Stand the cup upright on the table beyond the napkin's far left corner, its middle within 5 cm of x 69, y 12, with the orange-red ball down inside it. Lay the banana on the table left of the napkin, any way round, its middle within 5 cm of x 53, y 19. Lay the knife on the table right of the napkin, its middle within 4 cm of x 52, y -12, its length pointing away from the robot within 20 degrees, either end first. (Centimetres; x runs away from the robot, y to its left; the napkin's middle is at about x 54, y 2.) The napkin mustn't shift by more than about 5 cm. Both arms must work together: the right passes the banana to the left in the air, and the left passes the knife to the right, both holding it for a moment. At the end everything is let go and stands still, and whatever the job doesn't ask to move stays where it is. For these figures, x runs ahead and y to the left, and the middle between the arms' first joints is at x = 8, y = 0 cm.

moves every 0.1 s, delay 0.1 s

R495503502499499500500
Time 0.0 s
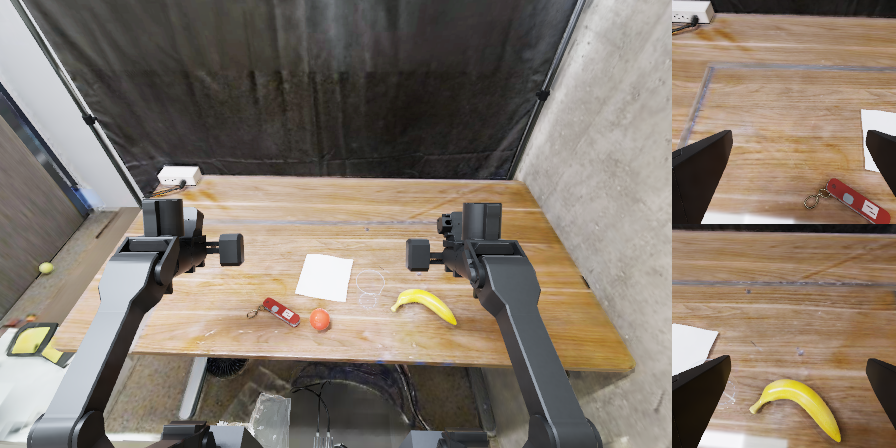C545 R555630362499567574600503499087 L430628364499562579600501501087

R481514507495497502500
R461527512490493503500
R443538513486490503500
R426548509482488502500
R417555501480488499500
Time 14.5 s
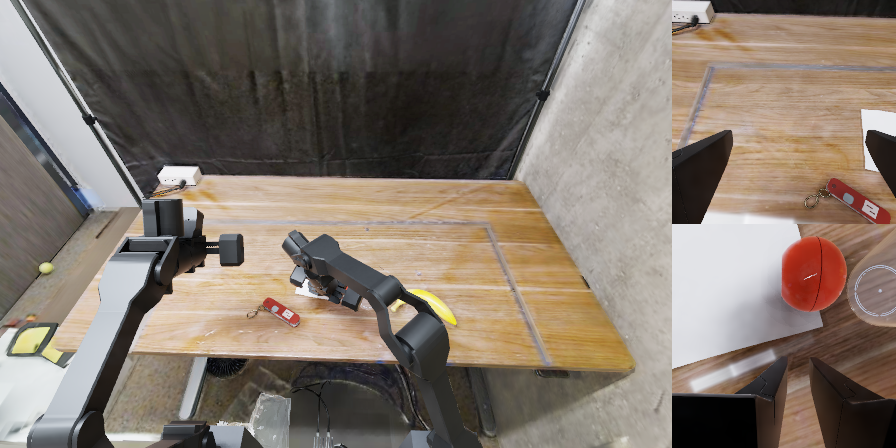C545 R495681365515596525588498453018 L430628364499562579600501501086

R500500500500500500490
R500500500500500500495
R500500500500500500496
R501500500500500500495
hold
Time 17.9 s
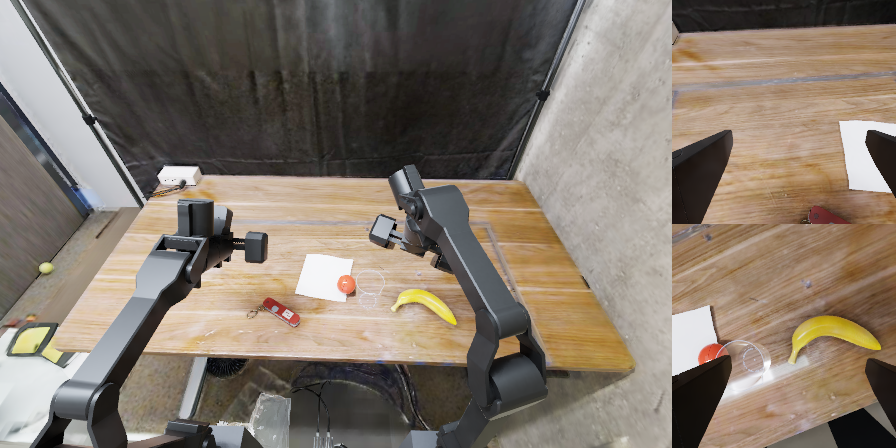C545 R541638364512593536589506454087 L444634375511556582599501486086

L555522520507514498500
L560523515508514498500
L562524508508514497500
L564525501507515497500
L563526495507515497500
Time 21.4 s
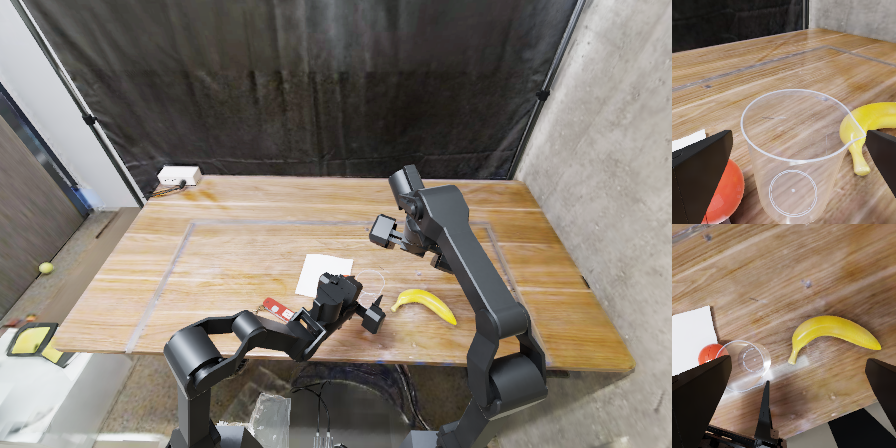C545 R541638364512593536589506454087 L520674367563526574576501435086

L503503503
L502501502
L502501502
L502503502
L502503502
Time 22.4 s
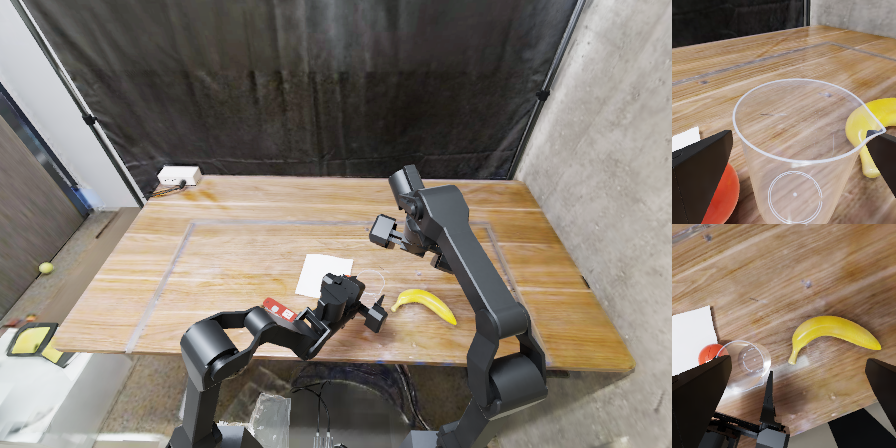C545 R541638364512593536589506454087 L522677369563526574576501435086

L502503502
L503502502
L503503502
L501502502
L500501501500499500495
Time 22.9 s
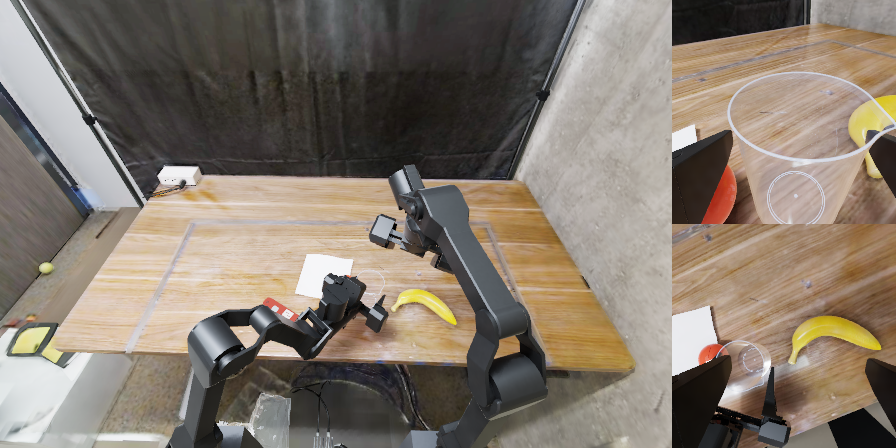C545 R541638364512593536589506454087 L522679370563526574576501435086

L500499500500499500495
L500499500500500500490
L501499500500500500490
L501498500500500499490
L500499500500500500490
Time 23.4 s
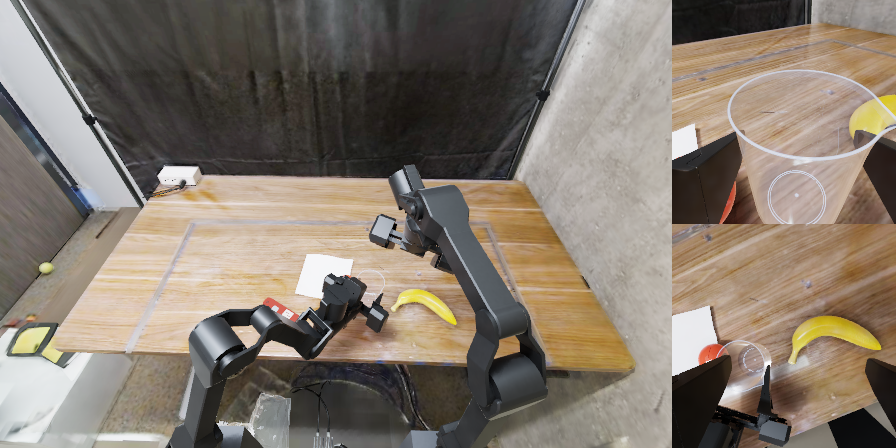C545 R541638364512593536589506454087 L522679370562526574576501435070

L500499500500500500495
L500499500500500500493
L500501500500500500495
L500500500500500500495
L500500500500500500505
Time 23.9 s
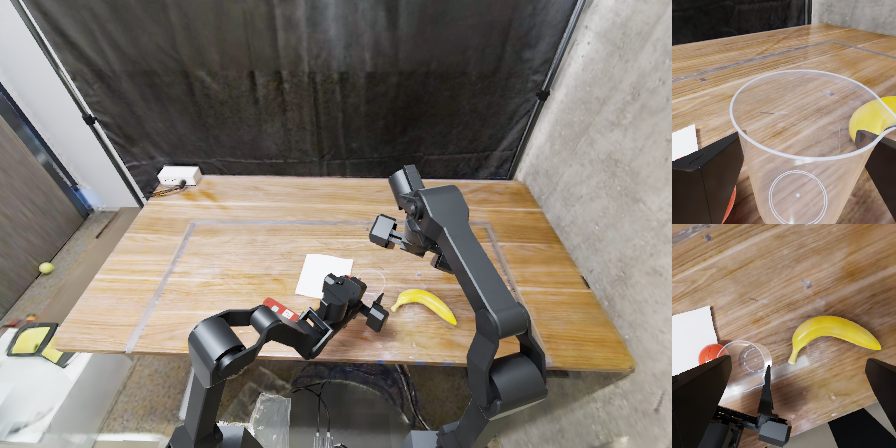C545 R541638364512593536589506454087 L522679370562526574576501436068

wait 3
L500484500
L500468499
L500458499
L499458500
L500475500
L500491500
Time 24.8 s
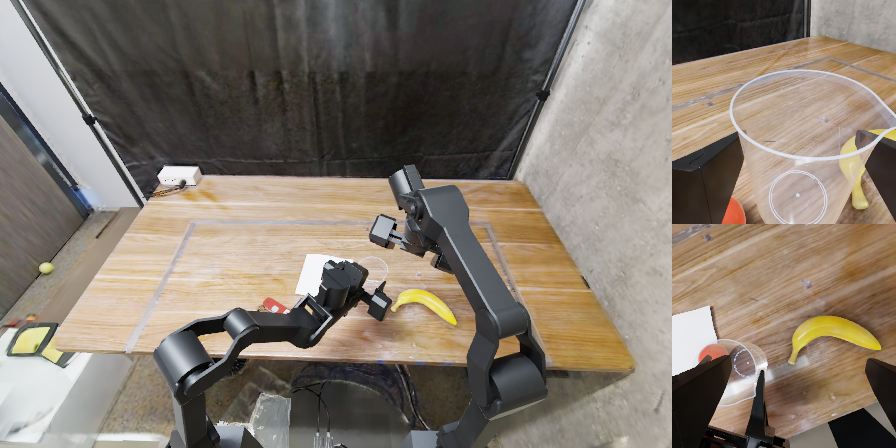C545 R541638364512593536589506454087 L523664370562526574576501435068

hold
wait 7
L500489500
L500480500
L500473500
L500473500
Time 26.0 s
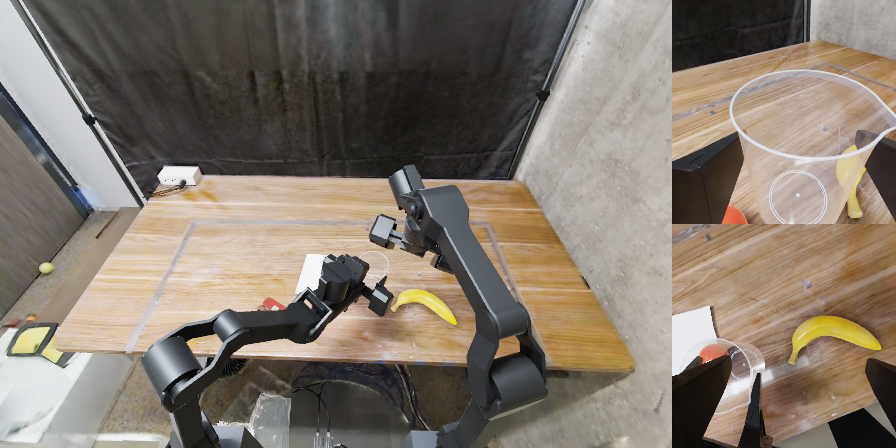C545 R541638364512593536589506454087 L523658370562526574576501435068

L500483500
L500494500
hold
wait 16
L498500501501500500500
L495502506503500502500
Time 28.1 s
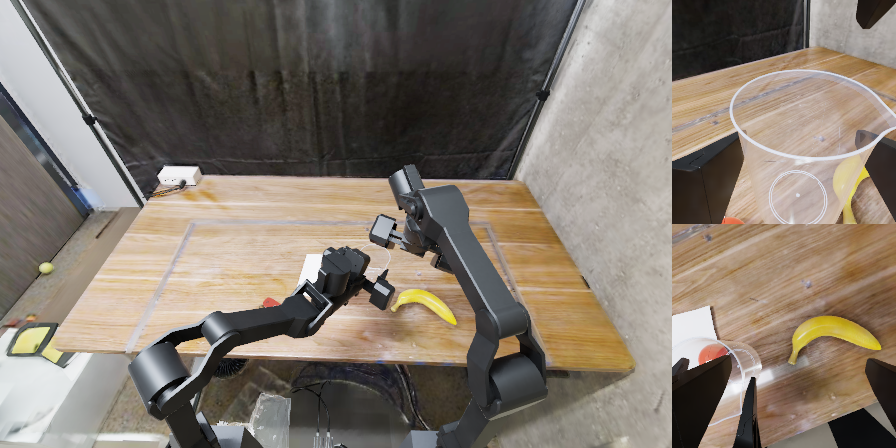C545 R541638364512593536589506454087 L523653370562525574576501435068

L489502514506500505500
L483503520509500509500
L478505525511500511500
L473506528513500513500
L467506531514500515500
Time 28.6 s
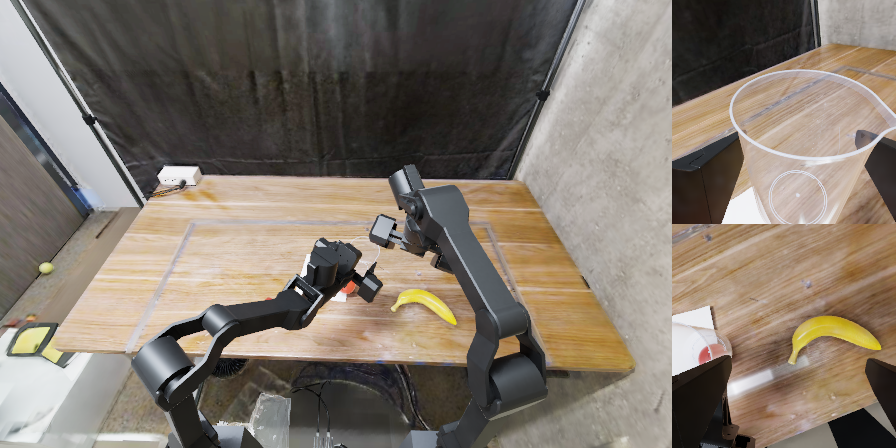C545 R541638364512593536589506454087 L515654379560523577575519437068

L464506532515500516500
L459506532516500518500
L457507531517500519500
L455506529517499519500
L454507526516499520500
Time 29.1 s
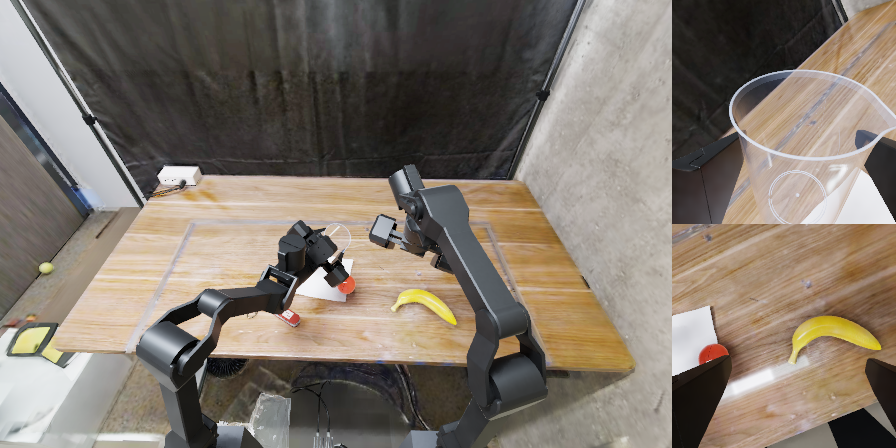C545 R541638364512593536589506454087 L496657394554518582563556446068

L454505523516499520500
L456507519514498519500
L460505516513498517500
L465505513510498515500
L471505509508499512500
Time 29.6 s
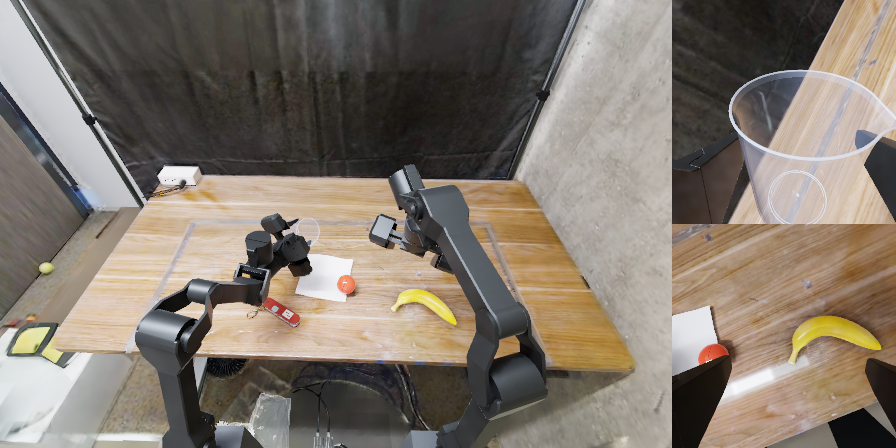C545 R541638364512593536589506454087 L474660405548513587541584464068

L478504506506499509500
L487501503504499506500
L494502501
hold
hold
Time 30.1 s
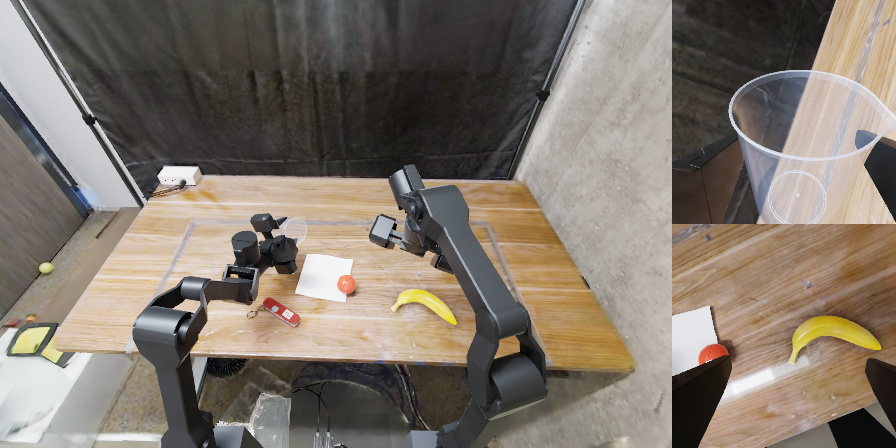C545 R541638364512593536589506454087 L466661407546512588531591471068

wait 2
R490509508499500501500
R464534525498500504500
R433565539497499507500
R415586536496499507500
R418586522496499506500
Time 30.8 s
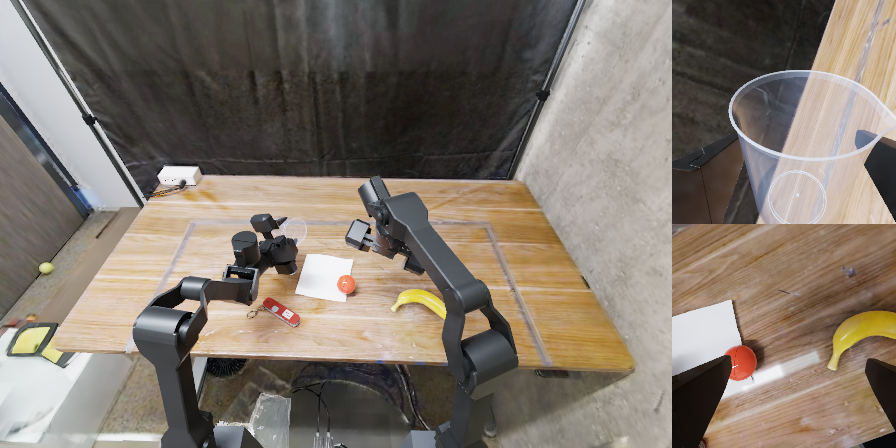C545 R523656374507594533588510454087 L466661407546512588531591471068

R443560508498500504500
R476526502
R496505501
R501499501
hold
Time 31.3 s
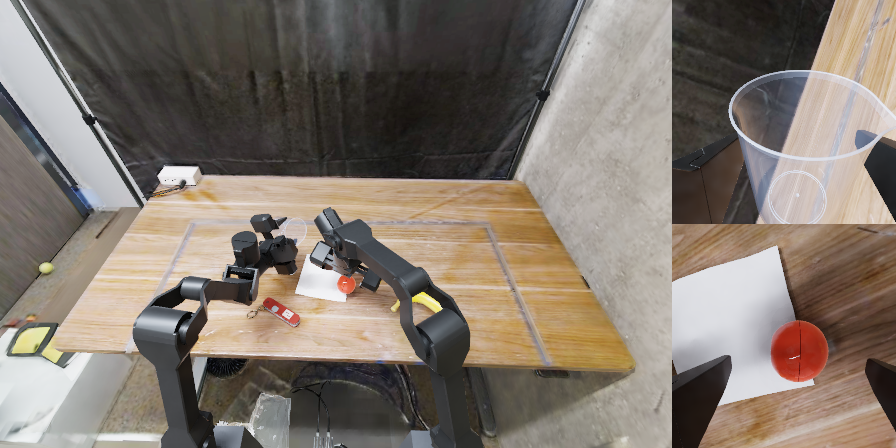C545 R505676377503595530588512454087 L466661407546512588531591471068

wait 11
R500505500499499500495
R501511501499500500495
R500513502500500500492
R499514502500500500494
R499509501
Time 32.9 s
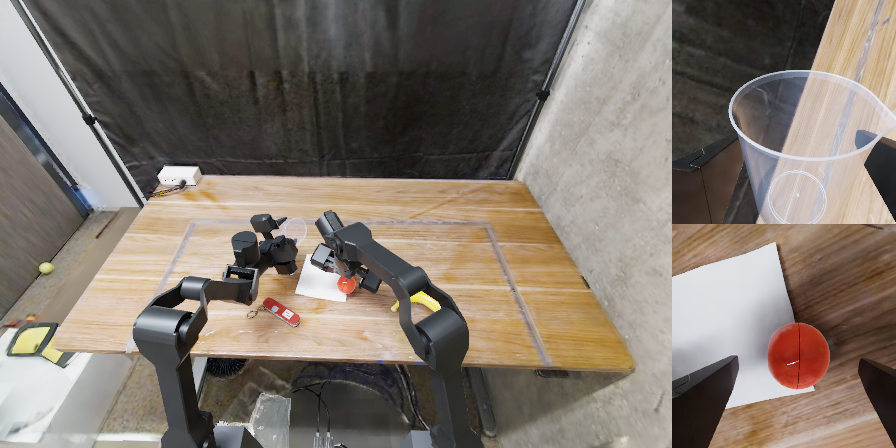C545 R505680377503595530588512454074 L466661407546512588531591471068

R500509500
R500508501
R500509501
R500508502
R499507501
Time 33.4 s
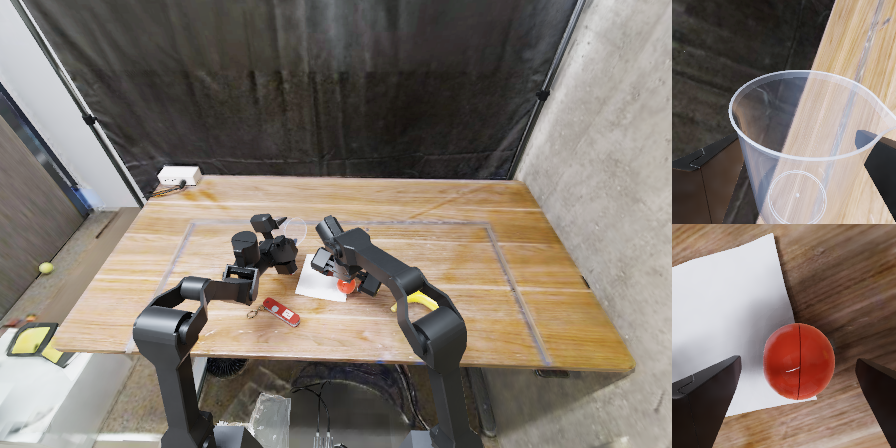C545 R505684378503595530588512454074 L466661407546512588531591471068

R500507500
R499506501
R500505501
R500505500
R499505500
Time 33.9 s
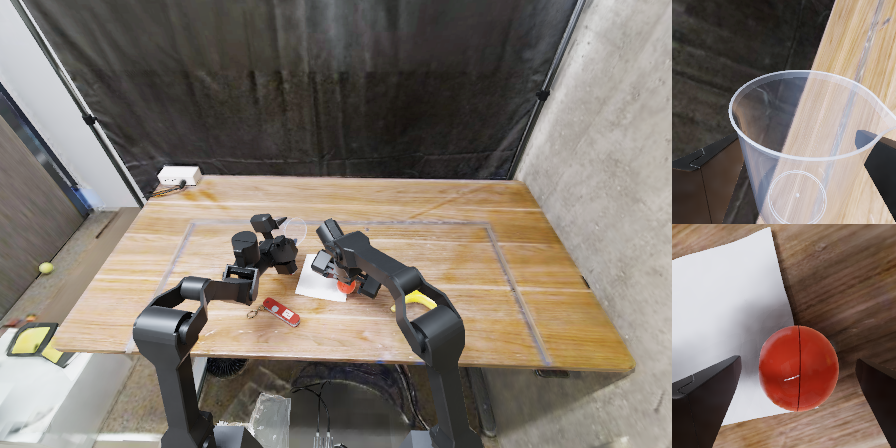C545 R505687378503595530588512454074 L466661407546512588531591471068

R500505500
R499505500499499500500
R500505500
R500505501
R499506500
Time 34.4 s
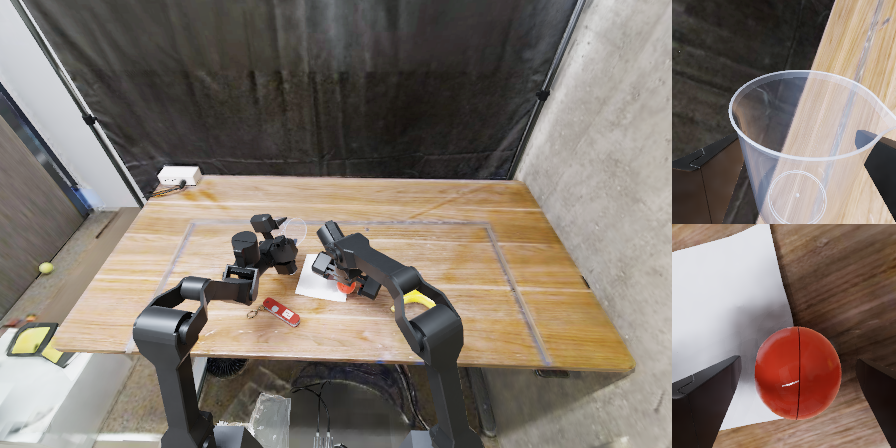C545 R505689378503595530588511454074 L466661407546512588531591471068

R499505500
R500505500
R500505501
R500506500
R500504499
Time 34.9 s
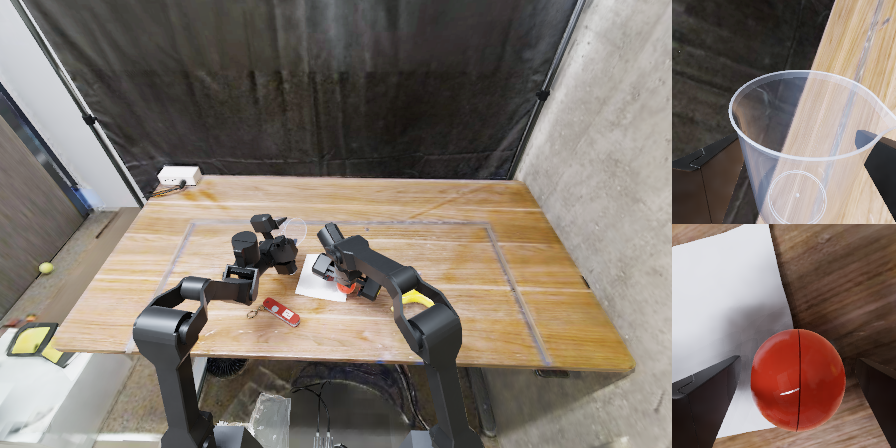C545 R505691379503595530588512454074 L466661407546512588531591471068

R500502500499500499495
R500501500499500499495
R499500500500500500491
R499501499500500500491
R500500500500500500491
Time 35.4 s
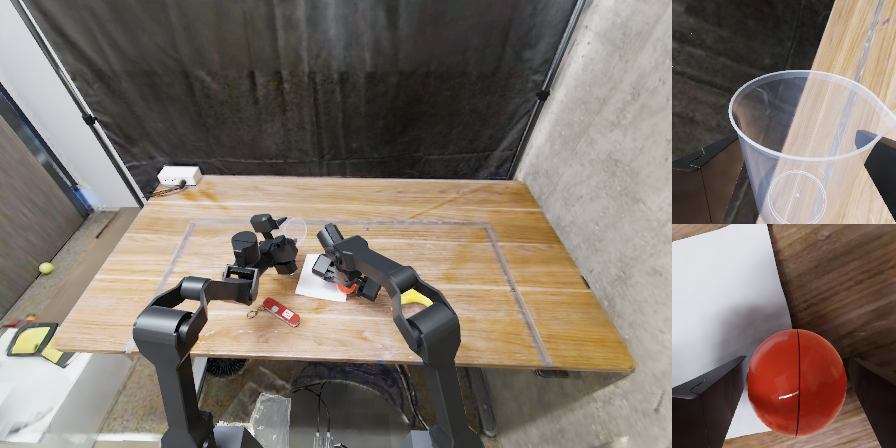C545 R505692379503596529588511454060 L466661407546512588531591471068

R500500500500500500491
R500500500500500500491
R500501500500500500491
R500500500500500500495
R500500500500500500491
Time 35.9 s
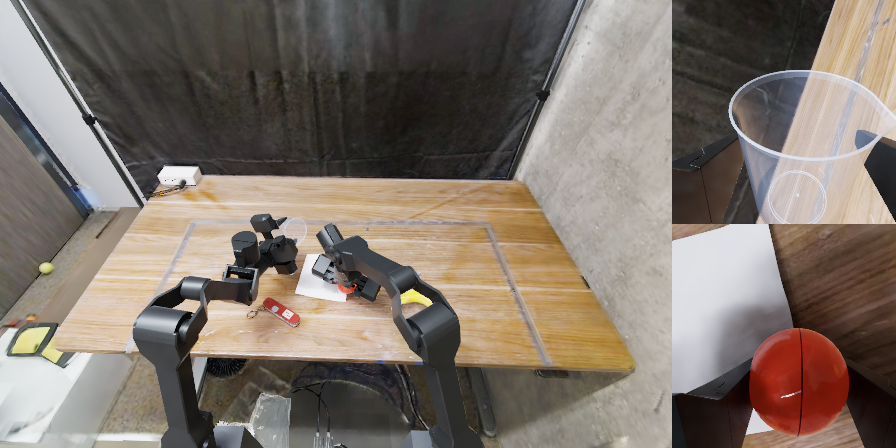C545 R505692379503596529588511454047 L466661407546512588531591471068

R500500500500500500492
R500500500500500500495
R501500500500500500493
R500500500500500500506
hold
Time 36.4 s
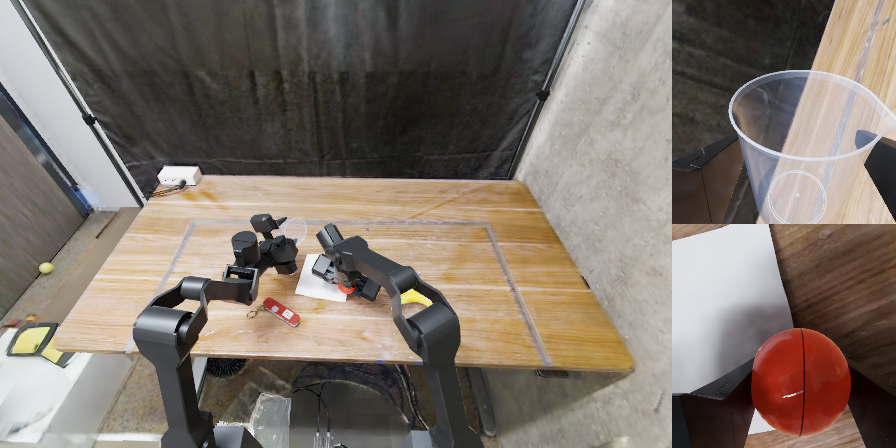C545 R505692379503596529588511454045 L466661407546512588531591471068

hold
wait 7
R500491500
R500482500
R501477500
R501477499
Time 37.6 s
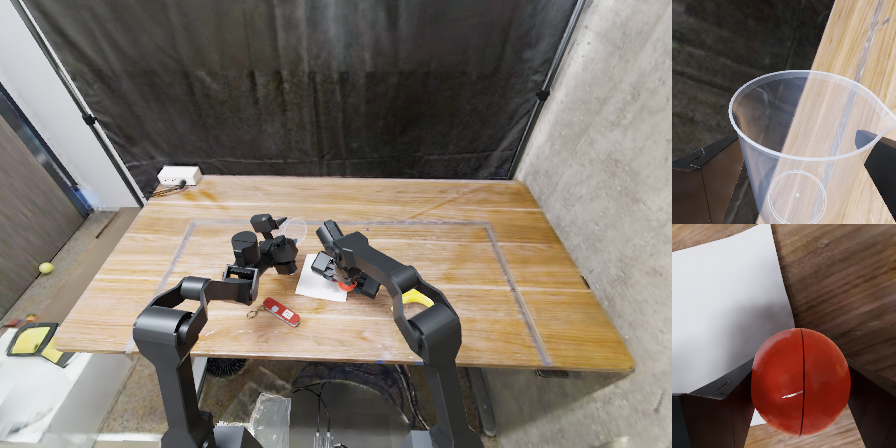C545 R505688379503596529588511454046 L466661407546512588531591471068

R500487500
R500496500
hold
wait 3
R498499501501501502500
R493499505503502506500
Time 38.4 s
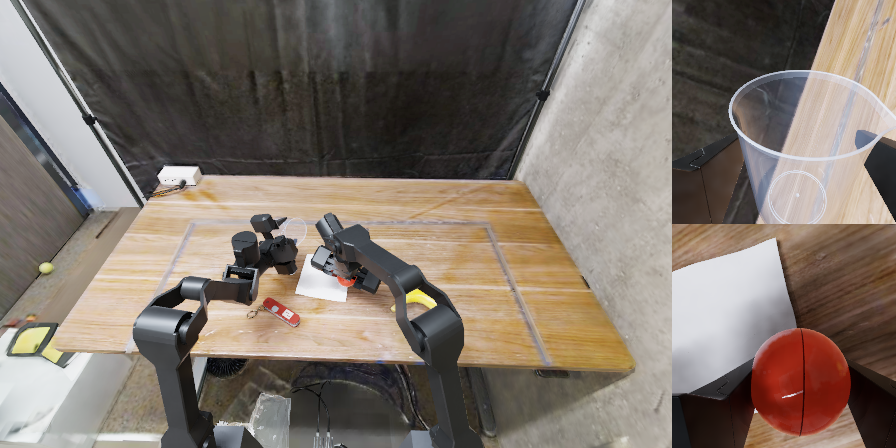C545 R505683379503596529588511454046 L466661407546512588531591471068

R485497511505503511500
R478492515507504517500
R472488518509504521500
R469483521510504525500
R467477521511503527500
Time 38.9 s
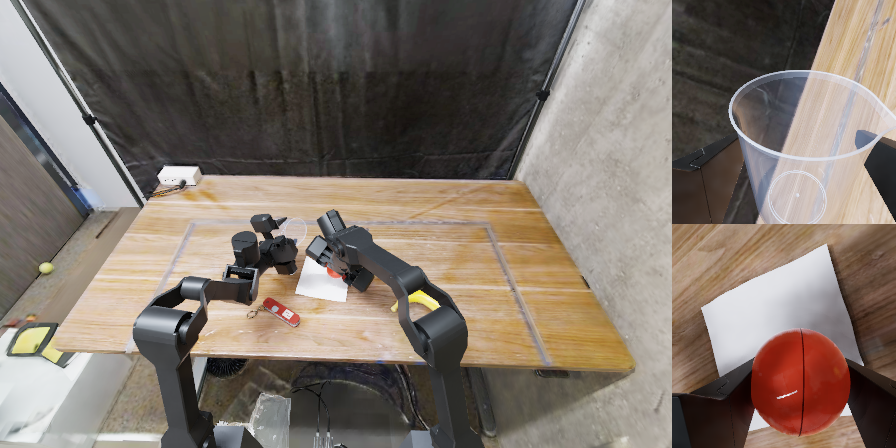C545 R496680386482590540579537451046 L466661407546512588531591471068

R467471520511501528500
R469467516510499527500
R472465512509498526500
R476465509509497525500
R480466506508496522500
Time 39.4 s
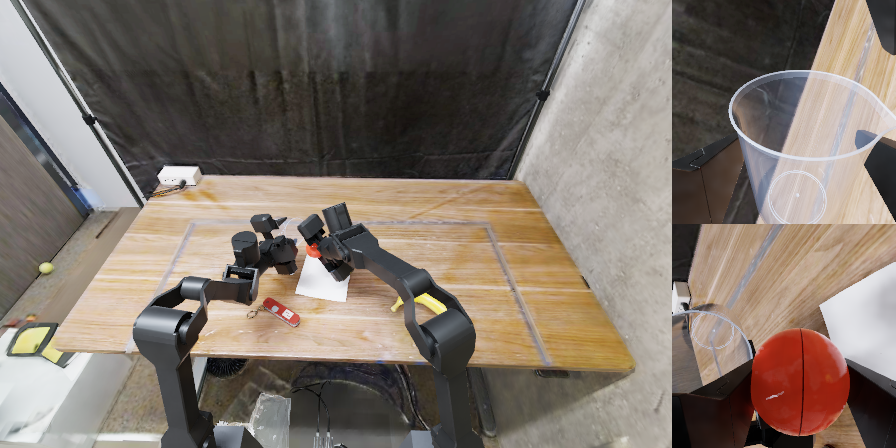C545 R480666394446565554551576460046 L466661407546512588531591471068

R485471503506496517500
R489477500505497512500
R494486499503498508500
R498494499501499503500
R499497499
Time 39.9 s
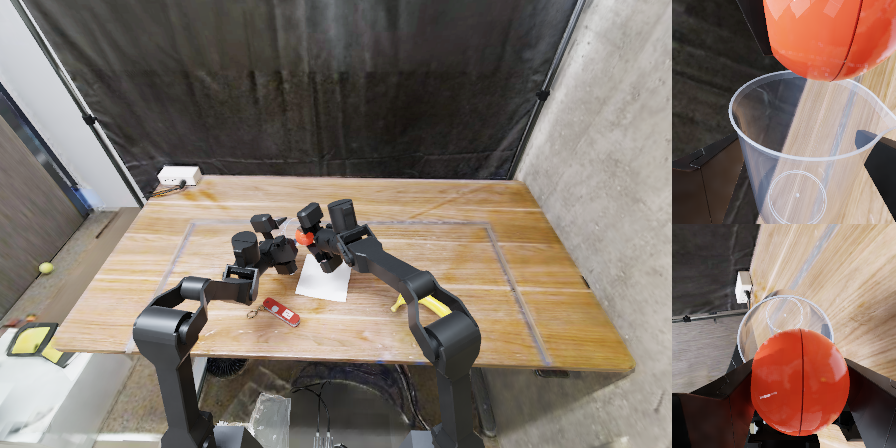C545 R475656396431546557533589468046 L466661407546512588531591471068

hold
hold
hold
hold
hold
hold
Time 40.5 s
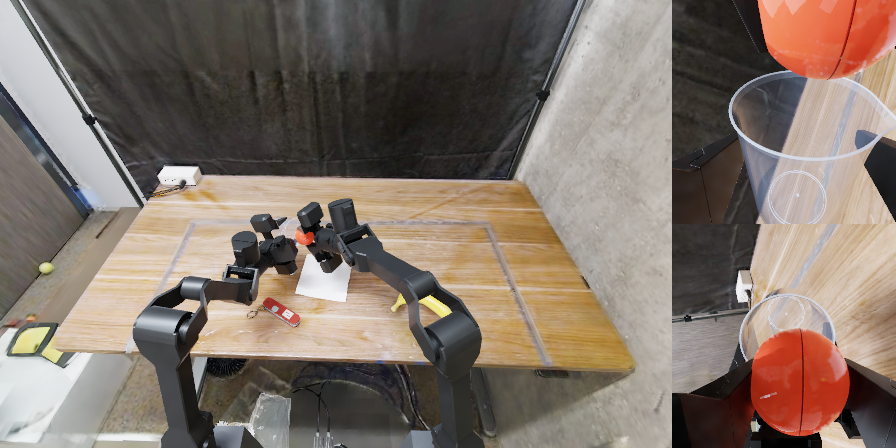C545 R475655396431546556533589468046 L466661407546512588531591471068

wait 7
R499500502
R496501503
R496501504
R496501504
R498501502
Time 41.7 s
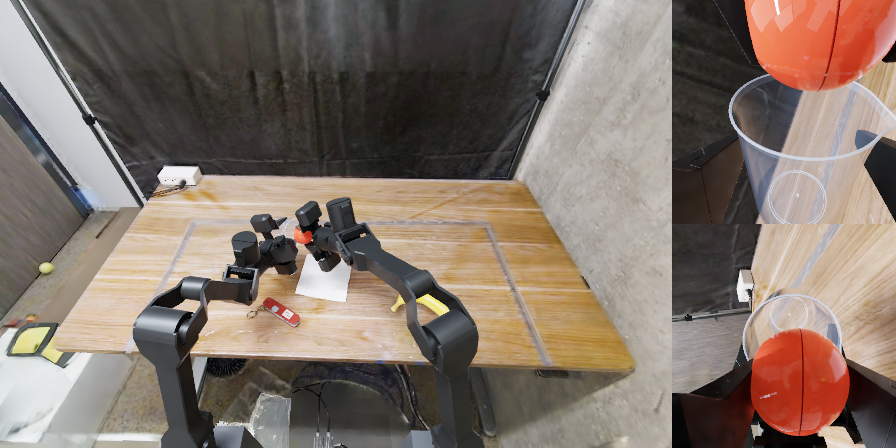C545 R473655397431545556533589468046 L466661407546512588531591471068

R498500502
R498501504
R497501504
R497501503
R498502503
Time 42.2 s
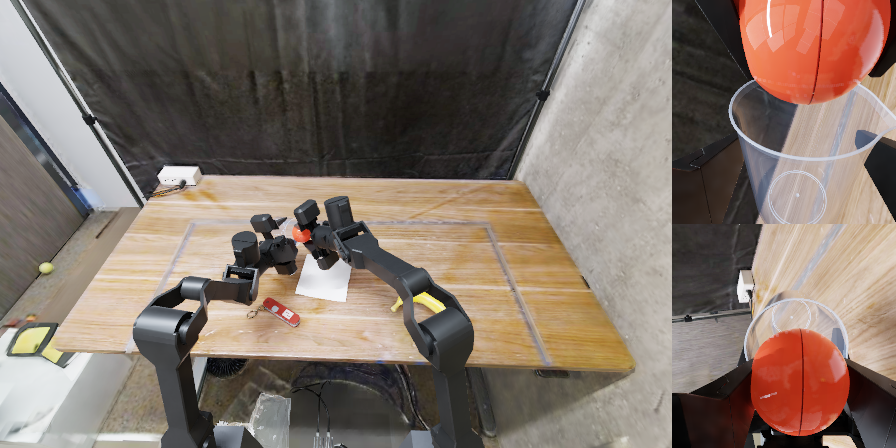C545 R472656398431545556533589468046 L466661407546512588531591471068

R497500503500500501500
R497500504
R496501503
R497501504
R499500502500500500527
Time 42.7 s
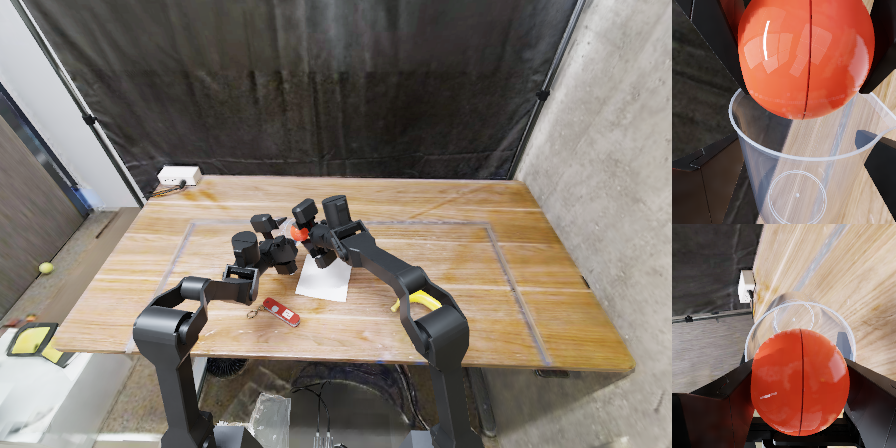C545 R471656400431545556532589469046 L466661407546512588531591471068

R500500501500500500527
R500501500500501500516
R500500501
hold
hold
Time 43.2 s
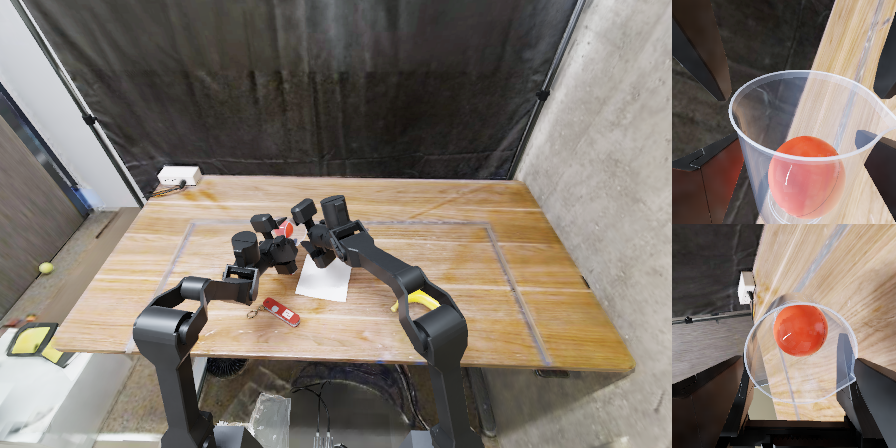C545 R470656400431545557532589469072 L466661407546512588531591471068

hold
hold
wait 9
R507494494499500500515
R515488487499501500515
R522481482495505500506
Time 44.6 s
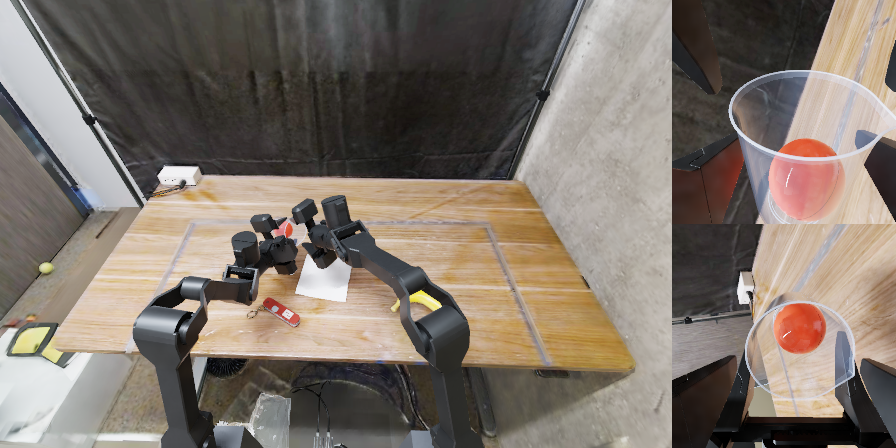C545 R472655399431545557532589468084 L466661407546512588531591471068

R524478480491508501500
R523478480488510501500
R523480482488510501500
R519483485490509500500
R515485488492508500500
